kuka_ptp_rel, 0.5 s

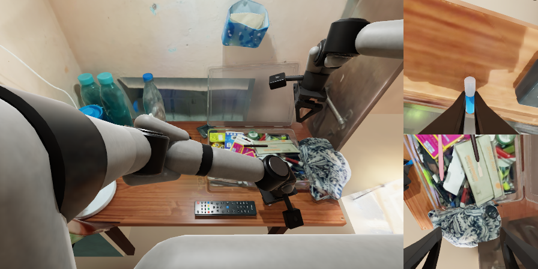R joints -80 47 -77 -88 15 45 -66, 526 -233 242, 0 0 -100, 96 -26 0, 62. L joints -46 -2 -92 -82 -49 16 -71, 369 -153 18, 16 4 -99, -27 96 0, 9. Torso joints 705. Base. Camera 65 61 619, 70 -1 -72, -1 -100 0

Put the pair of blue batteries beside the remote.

L: PTP_REL {A1 0.04, A2 -0.09, A3 -0.34, A4 0.05, A5 -0.01, A6 -0.39, A7 0.11}
L: GRIP(0.0)
